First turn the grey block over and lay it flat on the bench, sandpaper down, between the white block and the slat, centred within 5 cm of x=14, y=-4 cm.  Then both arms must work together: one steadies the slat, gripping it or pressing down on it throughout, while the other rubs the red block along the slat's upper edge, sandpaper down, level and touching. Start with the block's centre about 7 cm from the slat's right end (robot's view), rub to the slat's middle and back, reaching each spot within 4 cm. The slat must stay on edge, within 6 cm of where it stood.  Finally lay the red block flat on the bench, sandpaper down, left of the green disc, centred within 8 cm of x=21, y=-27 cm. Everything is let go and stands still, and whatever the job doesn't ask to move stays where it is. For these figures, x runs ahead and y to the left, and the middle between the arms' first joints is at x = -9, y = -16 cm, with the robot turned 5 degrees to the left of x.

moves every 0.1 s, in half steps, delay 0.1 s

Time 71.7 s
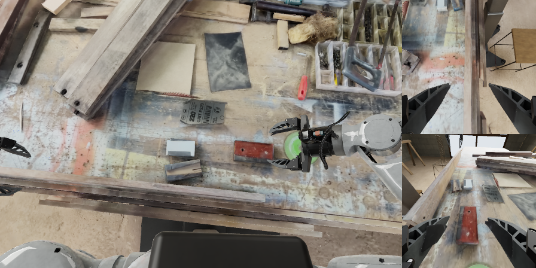C573 R551682298420560507508500600077e624616223 L388675280537593496490500401078e388587212

done
